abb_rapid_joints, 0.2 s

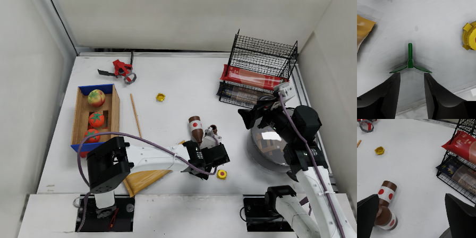R joints 6 41 38 -6 -25 2, 283 -204 260, 85 50 -16, 49 -87 -11, 80. L joints -74 103 71 -41 -18 -46, 129 -39 52, 37 -19 -91, -43 -90 1, 30. Camera -155 46 951, 49 -1 -87, 0 -100 1
T_ROB_R: MoveAbsJ [5.7,41.5,37.9,-5.9,-24.6,2.5], vmax, fine, tool0;
T_ROB_R: g_MoveTo 80.2;
T_ROB_L: MoveAbsJ [-73.9,102.8,70.5,-40.9,-18.4,-45.8], vmax, fine, tool0;
T_ROB_L: g_MoveTo 30.2;

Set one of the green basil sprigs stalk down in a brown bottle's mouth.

T_ROB_R: g_MoveTo 79.7;
T_ROB_L: MoveAbsJ [-73.4,104.0,69.8,-38.6,-18.9,-45.6], vmax, fine, tool0;
T_ROB_L: g_MoveTo 29.8;
